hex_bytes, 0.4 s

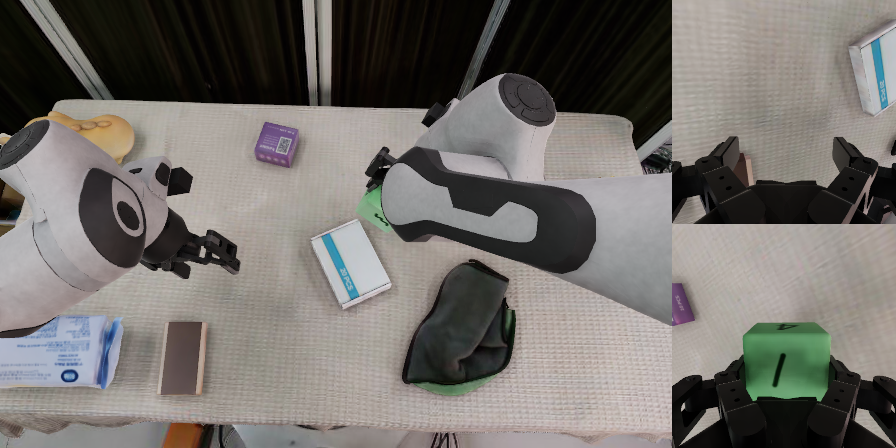R 101 738 334, -31 95 8, 83 31 -46, 64. L -183 734 211, 37 92 -13, 92 -38 -2, 82. Camera 843, 1 93 36, 100 -1 0

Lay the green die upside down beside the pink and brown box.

7A77207B7A0476F774B8B9D392073560E7DF844078
